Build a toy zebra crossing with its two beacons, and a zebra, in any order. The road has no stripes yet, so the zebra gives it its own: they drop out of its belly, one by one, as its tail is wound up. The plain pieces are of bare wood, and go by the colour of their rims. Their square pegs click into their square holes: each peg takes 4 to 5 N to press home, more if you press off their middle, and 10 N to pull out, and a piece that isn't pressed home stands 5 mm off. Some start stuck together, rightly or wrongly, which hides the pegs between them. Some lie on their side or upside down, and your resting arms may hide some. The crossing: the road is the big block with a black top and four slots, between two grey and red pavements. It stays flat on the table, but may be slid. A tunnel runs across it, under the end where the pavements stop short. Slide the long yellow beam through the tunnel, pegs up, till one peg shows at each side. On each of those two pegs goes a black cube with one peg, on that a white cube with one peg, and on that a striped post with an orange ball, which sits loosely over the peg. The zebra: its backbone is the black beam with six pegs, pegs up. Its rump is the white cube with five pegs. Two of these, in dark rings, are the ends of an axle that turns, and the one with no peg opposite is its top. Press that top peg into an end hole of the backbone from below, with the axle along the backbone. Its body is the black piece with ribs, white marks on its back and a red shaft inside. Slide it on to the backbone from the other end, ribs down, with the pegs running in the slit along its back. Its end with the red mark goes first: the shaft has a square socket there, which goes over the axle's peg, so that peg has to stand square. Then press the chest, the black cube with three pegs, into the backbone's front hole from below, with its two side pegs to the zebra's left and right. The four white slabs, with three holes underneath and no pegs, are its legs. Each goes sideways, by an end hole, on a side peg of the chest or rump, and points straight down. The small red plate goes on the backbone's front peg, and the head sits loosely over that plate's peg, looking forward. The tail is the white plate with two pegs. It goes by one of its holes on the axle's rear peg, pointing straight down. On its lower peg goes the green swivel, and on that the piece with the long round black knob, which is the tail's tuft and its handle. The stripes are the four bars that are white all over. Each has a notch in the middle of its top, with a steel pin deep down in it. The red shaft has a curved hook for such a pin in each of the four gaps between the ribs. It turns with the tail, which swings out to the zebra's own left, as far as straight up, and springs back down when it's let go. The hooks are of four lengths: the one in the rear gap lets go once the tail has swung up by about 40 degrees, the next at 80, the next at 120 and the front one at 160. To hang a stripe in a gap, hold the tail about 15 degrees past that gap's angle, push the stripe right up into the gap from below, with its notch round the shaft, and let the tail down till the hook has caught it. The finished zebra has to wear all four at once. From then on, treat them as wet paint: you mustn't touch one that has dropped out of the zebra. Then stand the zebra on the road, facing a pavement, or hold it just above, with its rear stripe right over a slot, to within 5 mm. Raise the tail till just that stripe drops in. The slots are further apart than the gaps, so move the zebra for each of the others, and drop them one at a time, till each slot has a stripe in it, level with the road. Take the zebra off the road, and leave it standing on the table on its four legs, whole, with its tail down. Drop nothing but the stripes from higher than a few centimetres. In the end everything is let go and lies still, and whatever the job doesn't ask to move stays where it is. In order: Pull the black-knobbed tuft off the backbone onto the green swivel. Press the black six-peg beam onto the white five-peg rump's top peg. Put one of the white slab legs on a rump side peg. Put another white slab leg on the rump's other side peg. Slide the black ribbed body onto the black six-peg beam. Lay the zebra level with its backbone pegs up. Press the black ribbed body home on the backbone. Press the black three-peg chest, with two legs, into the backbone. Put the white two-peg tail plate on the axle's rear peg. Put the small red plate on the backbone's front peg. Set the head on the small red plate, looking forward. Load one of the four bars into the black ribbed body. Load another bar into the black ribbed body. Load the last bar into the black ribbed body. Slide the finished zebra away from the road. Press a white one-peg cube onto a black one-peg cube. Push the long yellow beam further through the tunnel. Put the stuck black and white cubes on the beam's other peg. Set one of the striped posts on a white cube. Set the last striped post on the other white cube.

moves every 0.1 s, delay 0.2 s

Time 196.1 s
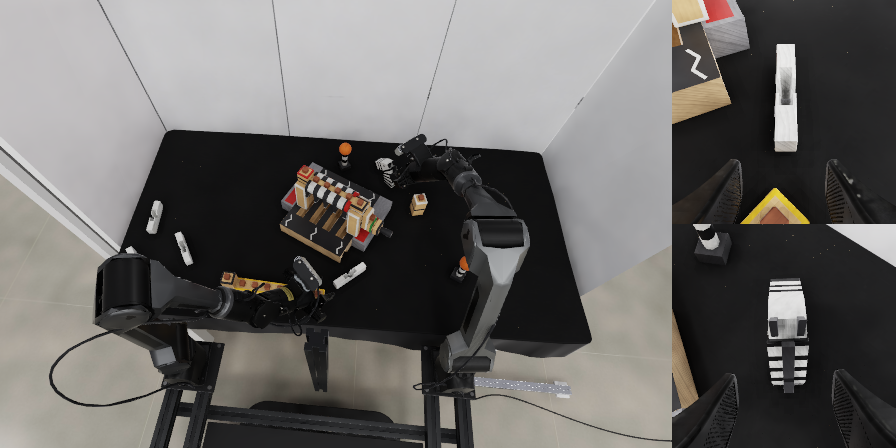C561 R548717413460577550579501562055 L501725328561565545559500420047

R487518516 L514509513
R485518517 L510506510
R487513514 L505502507
R490509512 L503500506
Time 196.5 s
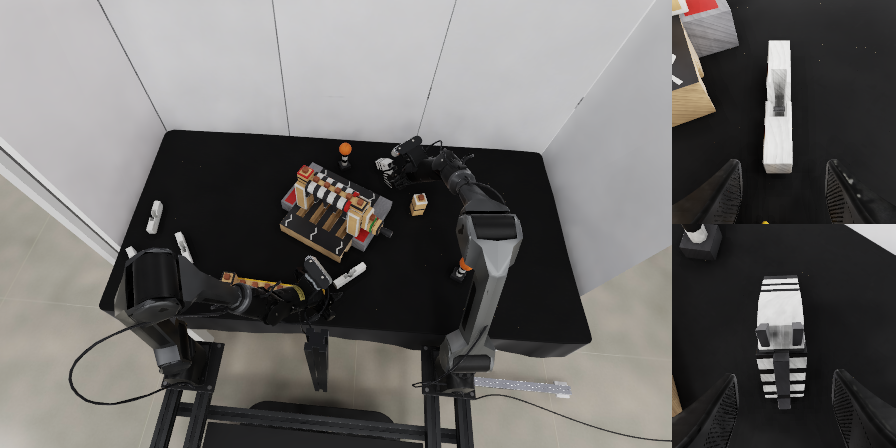C561 R546724417460578549579502562055 L505729331561566545559500420047

R493503508 L502499505
R494500507 L502498504
R495498505 L501498504
R496498504 L501498504
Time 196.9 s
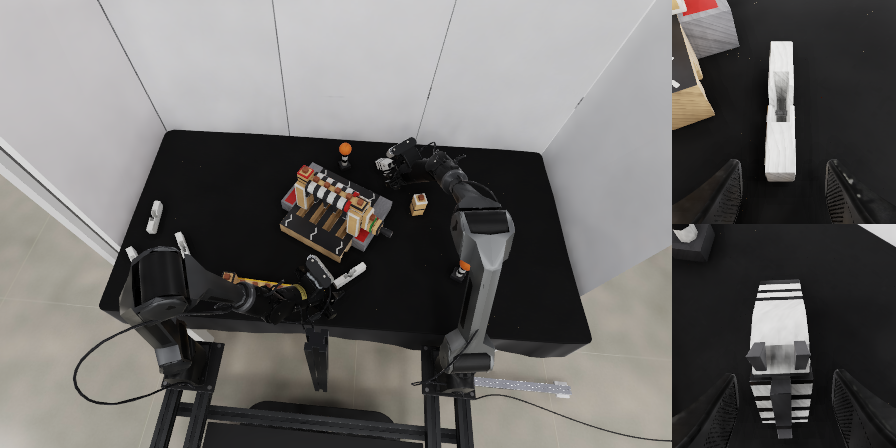C561 R544727419460578549579502561055 L506730332561566545559500420047

R496497503 L501498503
R496497503
R496498503502500500460 L500499501500500499460
R496497503502501500460 L500500500500500499460
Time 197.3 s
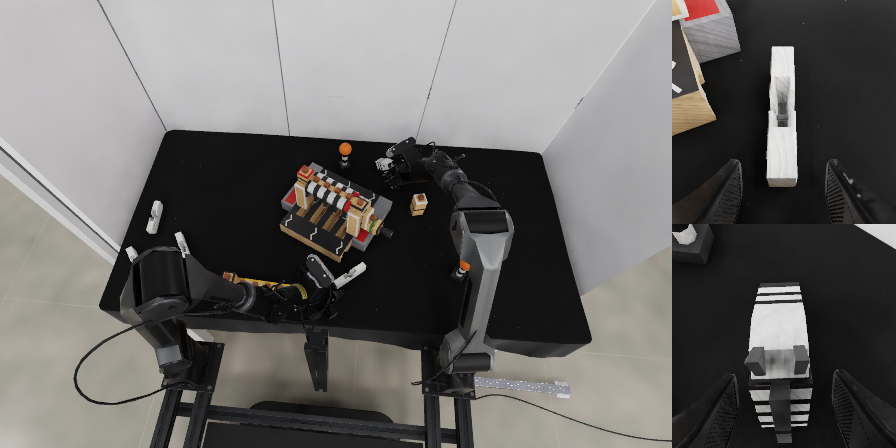C561 R544727419460577549579502561055 L506729332561565546560500420047

R497498502502500500460 L500500500500500499467
R498499501501500500473 L499501499500500500485
R499499501501500500473 L499501499500500500485
R500500500500500500473 L498501499500500501485
